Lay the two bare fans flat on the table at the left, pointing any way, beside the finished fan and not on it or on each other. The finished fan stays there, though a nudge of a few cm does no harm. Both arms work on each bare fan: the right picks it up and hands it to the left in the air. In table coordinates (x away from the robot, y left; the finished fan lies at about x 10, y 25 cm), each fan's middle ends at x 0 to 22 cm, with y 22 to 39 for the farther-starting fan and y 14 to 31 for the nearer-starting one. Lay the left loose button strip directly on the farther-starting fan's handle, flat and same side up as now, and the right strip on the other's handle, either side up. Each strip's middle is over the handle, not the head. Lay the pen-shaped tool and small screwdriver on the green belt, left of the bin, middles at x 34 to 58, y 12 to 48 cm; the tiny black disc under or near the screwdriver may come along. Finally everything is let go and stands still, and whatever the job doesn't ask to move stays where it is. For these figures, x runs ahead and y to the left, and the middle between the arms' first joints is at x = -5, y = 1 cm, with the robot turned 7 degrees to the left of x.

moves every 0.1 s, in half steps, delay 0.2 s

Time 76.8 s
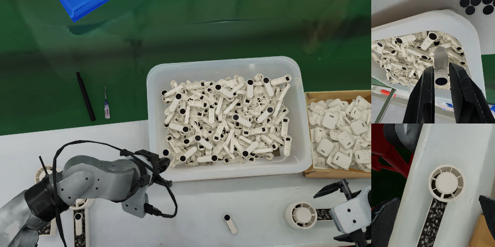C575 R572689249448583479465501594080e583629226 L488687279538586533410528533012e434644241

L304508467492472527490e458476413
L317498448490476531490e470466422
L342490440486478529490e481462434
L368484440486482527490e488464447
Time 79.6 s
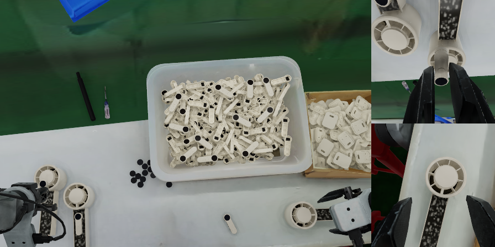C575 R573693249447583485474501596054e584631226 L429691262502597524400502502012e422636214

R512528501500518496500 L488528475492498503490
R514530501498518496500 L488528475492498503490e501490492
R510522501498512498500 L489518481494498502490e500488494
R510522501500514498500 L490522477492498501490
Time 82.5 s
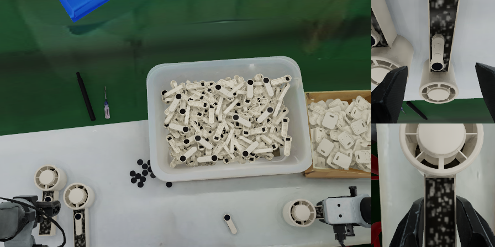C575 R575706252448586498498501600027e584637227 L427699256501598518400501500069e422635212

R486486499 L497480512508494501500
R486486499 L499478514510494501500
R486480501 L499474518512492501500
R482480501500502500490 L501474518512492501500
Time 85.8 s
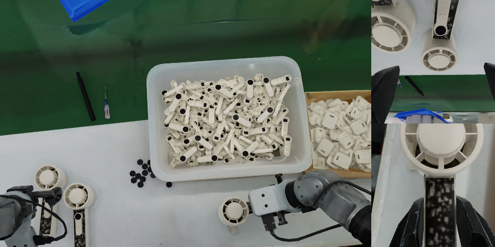C575 R537701254448584483477505597027e583635231 L427691262499596529400501494081e422631210

R442468496518478495490e493514519
R452468498520482496490e493512518
R460470499518484495490e493510516
R464472499518488497490e493510514
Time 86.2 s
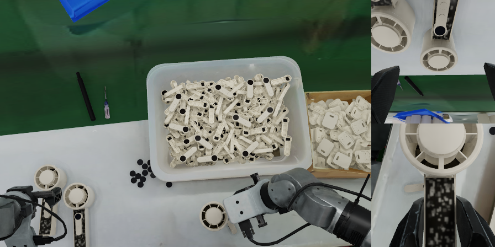C575 R527696254453587484465498594027e581637234 L427691262499596529400501494081e422631210

R474478500514490499490e495506512
R482484499510492501490e498504506
R486490501506494502490e498504506
R488494499504496502490
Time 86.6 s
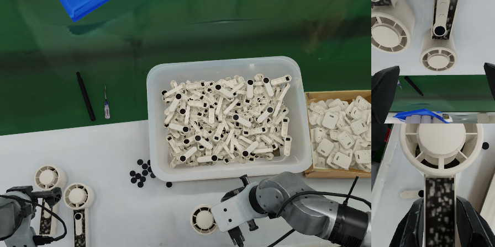C575 R523693254456589488460492591027e581638236 L427691262499596529400501494081e422631210

R490496499
R490496499
R490496499
R490496497
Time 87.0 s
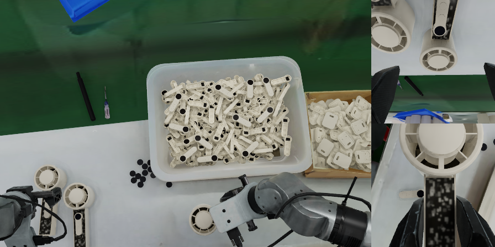C575 R522692254457589489460491591027e580638236 L427691262499596529400501494081e422631210

R492496499
R492494497
R492496497
R492496499
R490496497
R490496497
R490496499
R490496497
R490496497 L504500502502500498500e500500500
R492496499 L519502511505500492500e500506502
R492496499 L542502525511498485500e498514506
R492496499 L565504539516496475500e497524510
R492496499 L587504545519492465500e497532510
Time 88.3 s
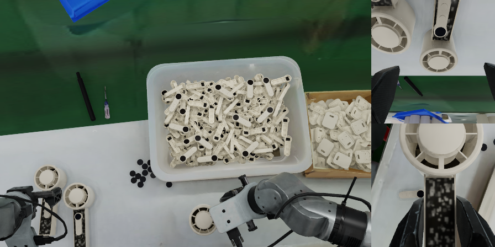C575 R522692254457589489459491591027e580638236 L428692263500595531400503492081e422632210

R492496499 L602498552521486455500e497540512
R492496499 L613492550520480449500e499546512
R494496500 L619484549516474443500e501552514
R496498498 L617476543509468436500e503556514
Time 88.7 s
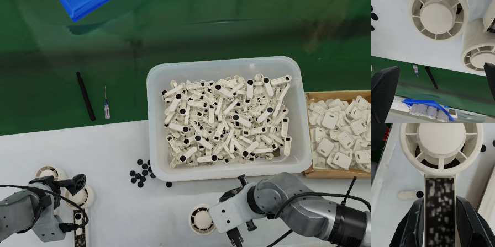C575 R522692254456589489459491591027e580638236 L442693270517590540404524487081e421637212

L614474533499462432500e507558513
L607474522487456431500e511560511
L602476510475456430500e515562511
L595482495463458431500e519564509
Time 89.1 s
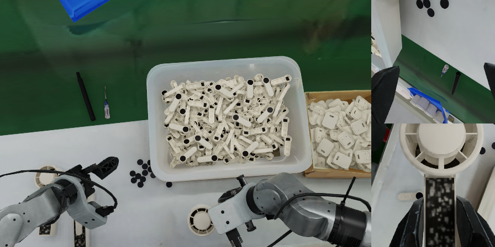C575 R521692253456589489458490590027e580638237 L462692276538579548423556470081e422647214

L590488479451462432500e524562506
L589490464443468436500e526560504
L590492449436476439500e530556504
L589490436432486445500e532554502
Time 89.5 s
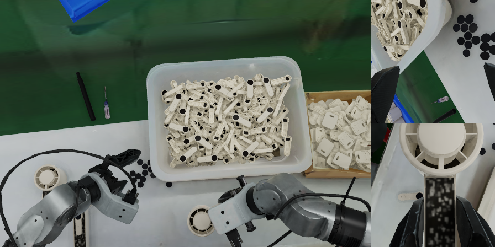C575 R521692253456589489458490590027e580638237 L477691275556571543461569438081e426658215

L586486426432496449500e532548500
L580480422435502453500e532544500
L572476421441508459500e528538498
L564474425449512464500e528532498
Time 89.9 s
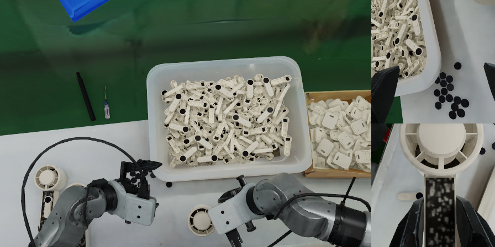C575 R521692253456589489458490590027e580638237 L491690265574563523489545412081e431667215

L551472434458514471500e524526498
L540476445468512478500e518520497
L529478462481510485500e512512501
L518484477493508491500e508506501
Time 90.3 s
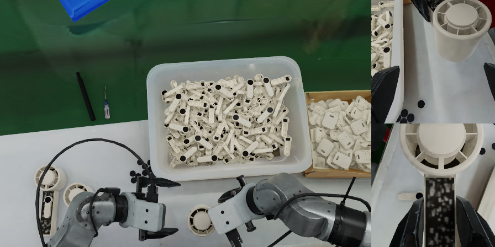C575 R521692253456589489458490590027e580638237 L500687253586551502492518402081e435672215

L513488485498506494500
L511490491502504496500
L511490491502504496500
L511490491502504496500
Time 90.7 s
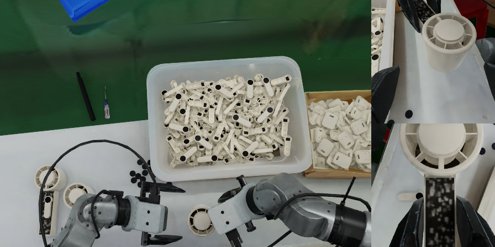C575 R521692253456589489458490590027e580638237 L502686251587548497490511401081e436673215

L511490493502504496500
L511490493504504496500
L511490493504506494500
L511490493504506494500
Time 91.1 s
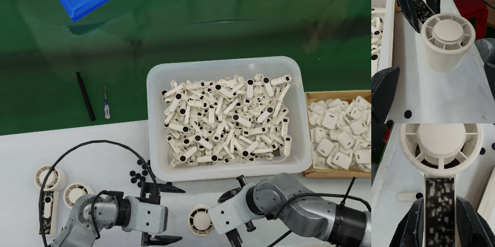C575 R521692253456589489458490590027e580638237 L502686250587549497490511401081e436673215

L511492493502504496500
L509492493
L509492493
L511490493504504496500
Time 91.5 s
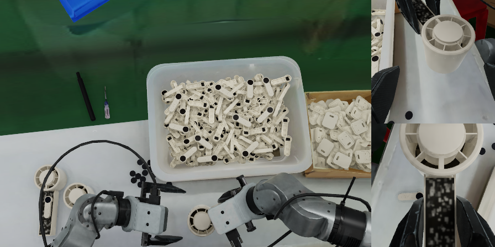C575 R521692253456589489458490590027e580638237 L502686251588548497490512401081e436673215

L511490493504504496500
L521492488502498494500
L531492482502490494500
L538494477502484494500
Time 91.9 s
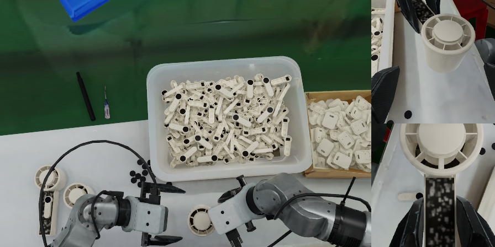C575 R521692253456589489458490590027e580638237 L502686250588548497491511401081e436674214

L539498483504490496500
L539504491
L540506495504504498500
L540508495504504498500
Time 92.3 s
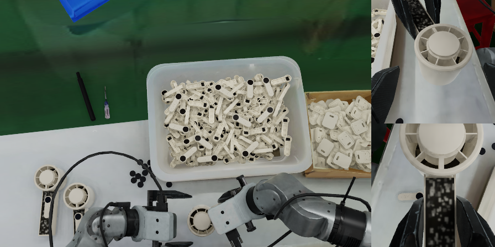C575 R521692253456589489458490590027e580638237 L507687248588547504499510401081e438676212

L538510495
L531506492
L527502494
L519496493504504496461
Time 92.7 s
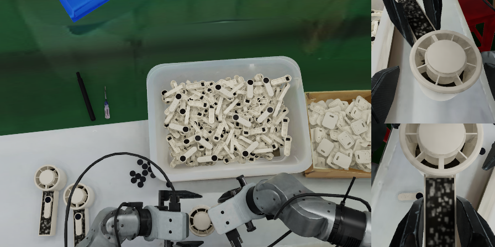C575 R521692253456589489458490590027e580638237 L512689248588547504499511401081e441678214

L514494495504504496461
L512490495504504496474
L510490495504504496487
L510490495504504496487
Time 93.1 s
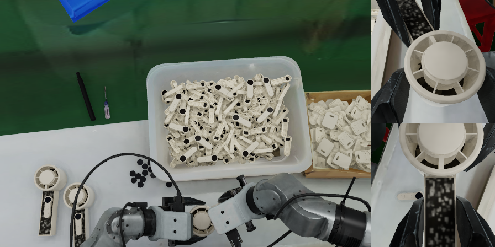C575 R521692254456589490458490590027e580638237 L513691248588548504499510401056e442678215

L512490495504504496487
R500500500500500500527 L510490495504504496490
R500500500500500500527 L510490495504504496490
R500500500500500500520 L513488493504504494490
L513486493506504494490
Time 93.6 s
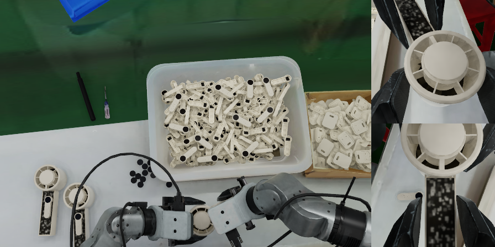C575 R521692253456589490458490590041e580638237 L513691248588548504499510400056e442678215

L513484493506504494490
L513484493506504494490
L515484493506504494490
R502488500 L515484493506504494490
R502476498 L515484493506506494490
R504466498 L515482491506506494490
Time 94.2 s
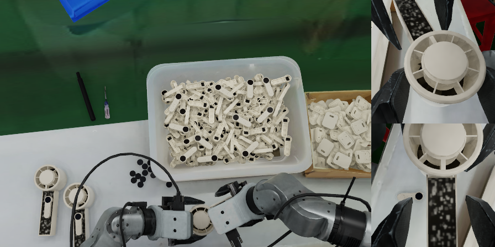C575 R521692254456589490458489590053e580638236 L513692249587549505500509400056e442678214

R504466498 L515482491506506494490
R504470498 L515482491506506494490
R502472496498498500500 L515482493507506492490
R500474496 L515482493507506492490
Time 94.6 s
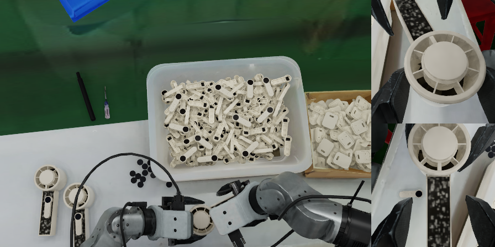C575 R522686254455589490458489590053e581635236 L513692249587549505500509400056e442678215

R500476496498496502500 L510486495506504494490
R500478496 L508488495504504496490
R500480496498496502500 L508488495504504496490
R500482498 L508488495504504496490
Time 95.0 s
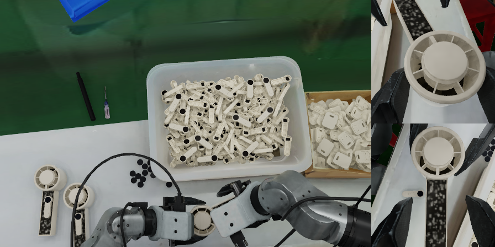C575 R522682253455589489456489589053e581632235 L513691248588548504499510401056e442678215

R500484498498496502500 L508490495504502496490
R500484500 L508490495504502496490
R500486500 L506492496
R502488502500500500500 L506494496
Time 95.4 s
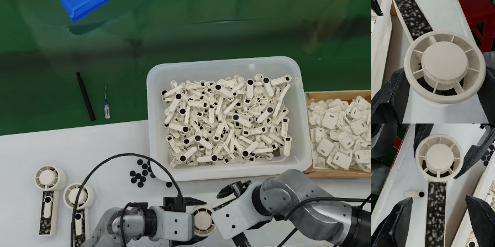C575 R521679252455588486453489588053e581631235 L514690248588548504499511401056e442678215

R502490500 L506494496
R500488500500498502500 L506494496
R500488500 L506494496
R500488500 L506494496
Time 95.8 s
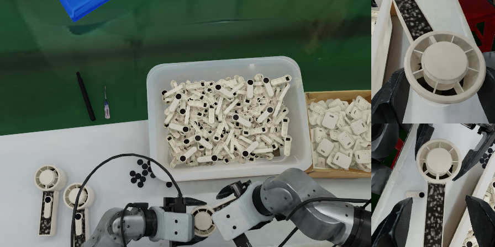C575 R521677252455588486452489587053e581630234 L514690248588548504499512401056e442678215

R502488502498500500500 L506494496
R502488502 L504496498
R502490500498500500500 L502496498
R500490502
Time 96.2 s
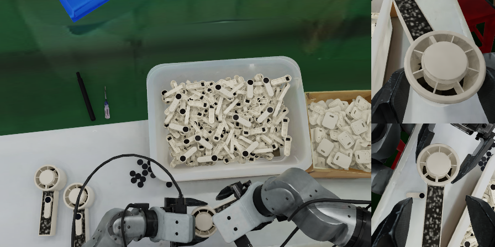C575 R521675251454588485450489586053e581629234 L514690248588547504498512401056e442678215

R502490502498500502500
R502492502e498486498
R502496502e498488496
hold
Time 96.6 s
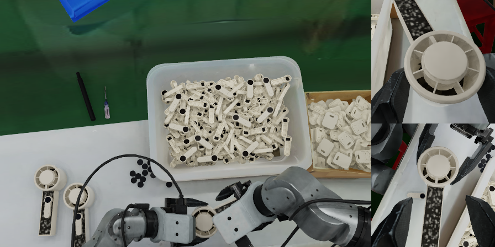C575 R521673251454588484449489585053e581629234 L514690248588547504498513401056e442679215

hold
hold
hold
hold
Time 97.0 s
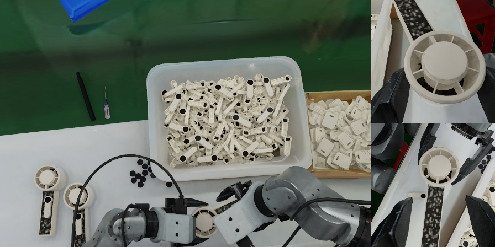C575 R521673250454587483448489585053e581627234 L514690248588547504498513401056e442679215

hold
hold
hold
hold
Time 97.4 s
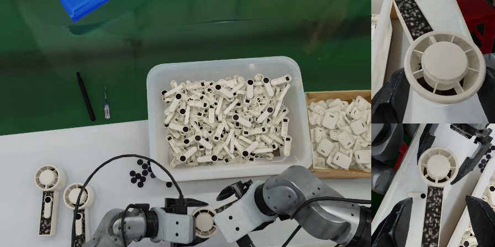C575 R521673251454587483449490586053e581627234 L514690248588547504498513401056e442679214

L500498502498500498490e502502496
L498492506497494492490e505506484
L493482510495486482490e509510467
L485476517496476476490e512512447
L474470526496466470490e517512433
L457466533496458468490e524510422
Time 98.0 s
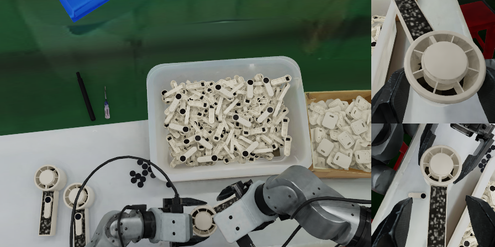C575 R521673251454587483449490586053e581627234 L514688248591541509505510401056e444680210

L437470533496450468490e527502412
L417478532498444472490e531494404
L400488523497440480490e535482402
L389496512499440490490e537474406
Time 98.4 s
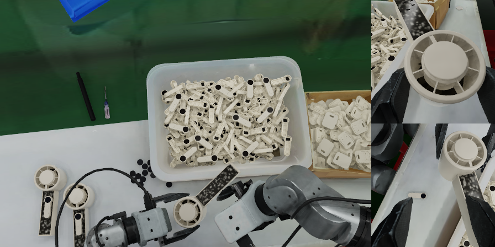C575 R521673251454587483449490586053e581627234 L507685253592527529529503404056e447681198

L382502497498442498490e537464412
L385506483498446504490e536458420
L394506474497452510490e535456432
L410504471497462512490e530460446
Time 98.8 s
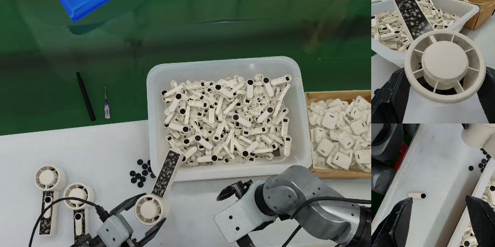C575 R521673251454587483449490586053e581627234 L486687254573524564567496426056e455676179

L432500473497472512490e523466462
L459498479498484506490e514476475
L485496489500494502490e507486486
L498494494
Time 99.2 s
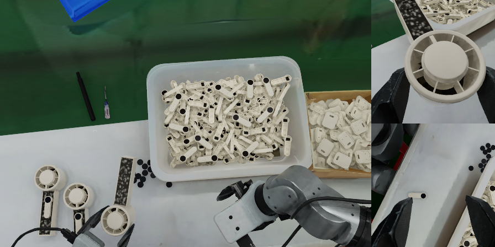C575 R521673251454587483449490586053e581627234 L471688251555530578582499443056e460670170

L504496496
L506496496
L506498496
L506498496
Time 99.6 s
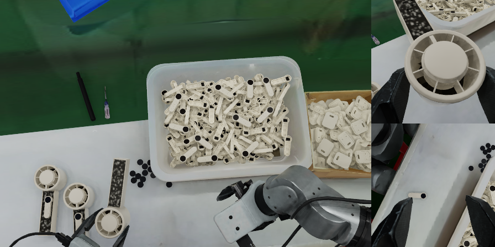C575 R521673251454587483449490586053e581627234 L468688250551531580584501445056e461669169

L506498494
L506498496
L506498496
L506498494
L506498496
L506498496
L506498496
L506498494
R500500500502498500500e500502502 L506498496
R498504500504492500500e500506506 L506498496
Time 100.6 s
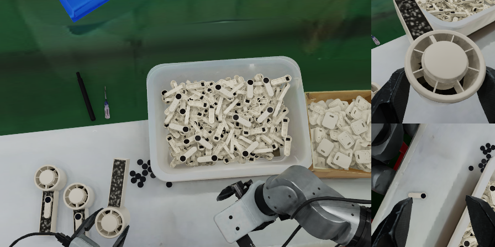C575 R521673251454587483449490586053e581627234 L468688250552531580584501445056e461669169

R496510502508482501500e497512510 L506500496
R494518500512470499500e497518516 L506500496
R496526498514460497500e495524518 L506500496
R498534494518452495500e495528520 L504500496
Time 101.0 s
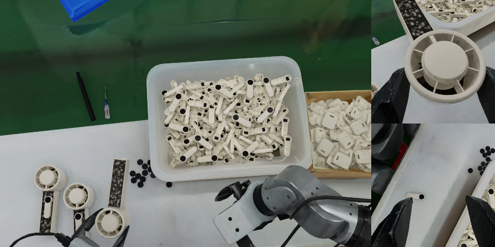C575 R520674251454587482445488582053e581629235 L468688249552531580584501445056e461669169

R503540492520446496500e493532519 L504500496
R507548486523440492500e493536518 L504500496
R511556485525434490500e491540519 L504500498
R517560483525430486500e489542519 L504500498
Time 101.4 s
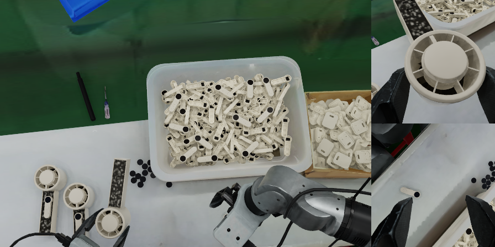C575 R520679249459589479427482566053e580633238 L469688249552531580584501445056e461669169

R523564484525428484500e487542517 L504500498
R525564484525428482500e485542515 L504500498
R529564488528430480500e485542513 L504500498
R529560490526432480500e483540511 L504500498
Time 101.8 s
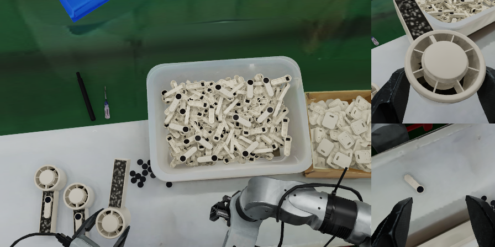C575 R522689247474594478407481530053e578640241 L469688249552531580584501445056e461669169

R529552494526438480500e485536509 L502500498
R526544498523444482500e485530507
R522536500519454483500e488524505
R516528501515464487500e490520503
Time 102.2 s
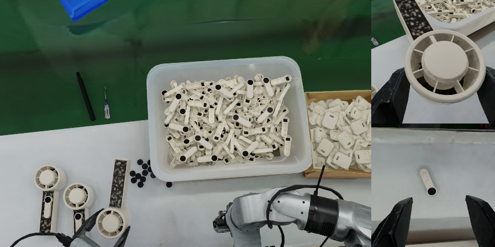C575 R527700245492599487401491486053e575648243 L469688249552530580584500445056e461669169

R510518499509476493500e492514501
R504508498504486496500e496506500
R500502498502492498500
R498500496
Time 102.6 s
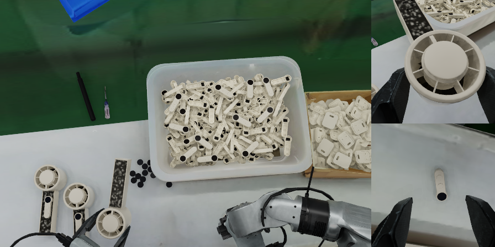C575 R530705245501600494405499468053e573651243 L469687249553530580583500445056e461669169

hold
R496498498
R496498498
R496498498
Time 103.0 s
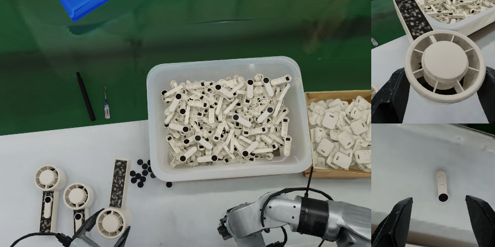C575 R530705245502600495406500466053e573651243 L469687249553530580583500445056e461669169

R496498498
R496498498
R498498498
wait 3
R498502500500498500480 L498512496496494502490
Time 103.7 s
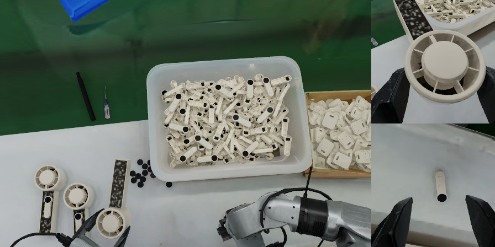C575 R530705245502600495406500465053e573651243 L469687249553530580583500445056e461669168

R498506500502496500480 L497524492492490503490
R498510500502494502488 L497532492490488505490
R498512500e497488510 L497534492489488507490
R498510498e497484512 L498522496494492506490
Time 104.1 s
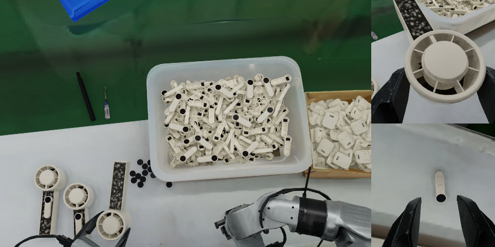C575 R530705245502600496407500464034e573651244 L469690248550533580585498448056e462668168

R500510498498496498500 L498524494494492506490
R498512494498496500500 L496526494494492506490
R498512498500494500500 L495532492490490505490
R498512500 L495534492490488505490
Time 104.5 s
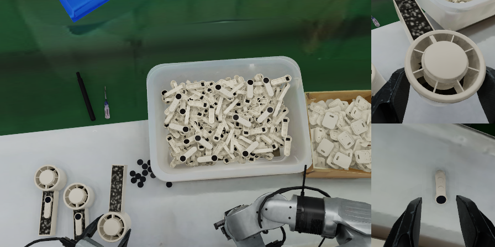C575 R529707245502600496408500461033e572650245 L468694247544539581588498453056e465667167

R498510498 L498522494494492504490
R500510498500496500500e497492508 L498526494492492505490
R498510498e495492508 L498526494492492505490
R500512498500494500500 L497532492490488505490
